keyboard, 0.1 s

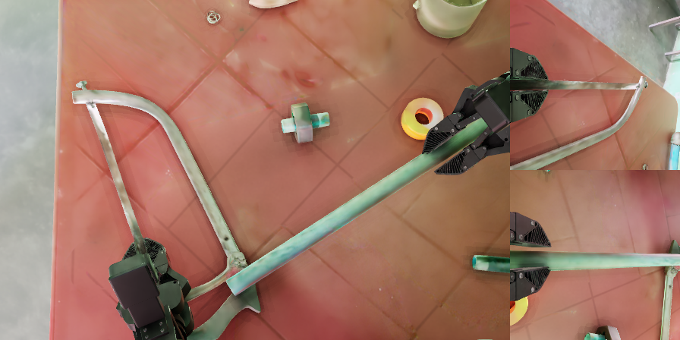R 251 899 252, -46 84 -29, -54 -1 84, 25. L -154 929 121, -28 67 69, 93 0 37, 14. Camera 971, 0 97 25, 100 0 0

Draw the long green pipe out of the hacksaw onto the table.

R> d9 f3 s4 k1 q2 j1 x25 L> f4 x14
